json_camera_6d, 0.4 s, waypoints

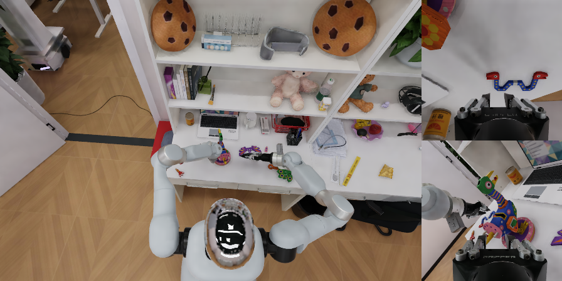R 202 91 1409, -88 -7 48, 48 -17 86, 35. L -132 65 1554, -47 2 88, -67 65 -37, 27. Camera 1442, -1 -49 -87
{"right": {"position": [0.202, 0.091, 1.409], "rotation": [-0.025, -0.983, -0.184, 0.481, -0.173, 0.860], "gripper": 0.035}, "left": {"position": [-0.132, 0.065, 1.554], "rotation": [0.578, 0.760, 0.297, -0.666, 0.649, -0.368], "gripper": 0.027}}

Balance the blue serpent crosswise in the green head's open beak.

{"right": {"position": [0.202, 0.092, 1.410], "rotation": [-0.028, -0.983, -0.183, 0.482, -0.174, 0.859], "gripper": 0.036}, "left": {"position": [-0.152, 0.075, 1.608], "rotation": [0.579, 0.759, 0.297, -0.664, 0.651, -0.368], "gripper": 0.028}}
